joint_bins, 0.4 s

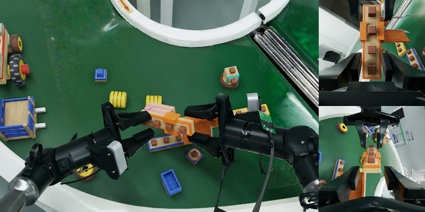R joints 20 104 -79 77 54 20, 364 29 206, 20 90 -40, 51 25 82, 49. L joints -4 87 -37 65 -53 14, 356 112 185, 62 -77 -14, -50 -26 -83, 31. Camera 10 22 1019, 42 9 -90, 20 -98 0

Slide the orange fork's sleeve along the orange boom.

128 128 128 127 128 128 0 128 128 128 128 128 128 0
